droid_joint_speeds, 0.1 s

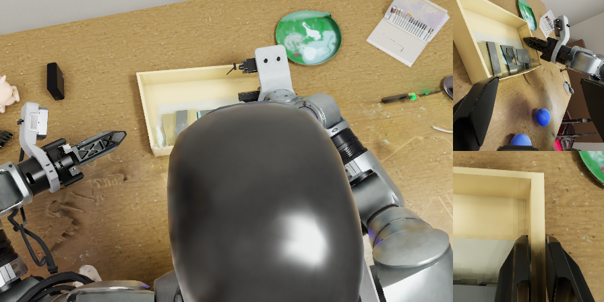R joints -50 -12 17 16 52 53 -37, 379 -79 23, 65 2 -76, 3 -100 -1, 9. L joints -21 48 30 2 -65 85 -44, 265 174 141, 48 -83 -27, -32 -46 83, 70. Camera -22 40 764, 37 -4 -93, -12 -99 0

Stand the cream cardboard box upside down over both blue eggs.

[-0.04, -0.01, -0.16, -0.24, 0.12, 0.29, -0.20, 1.00, 0.00, 0.00, 0.00, 0.00, 0.00, 0.00, 0.00, 0.15]
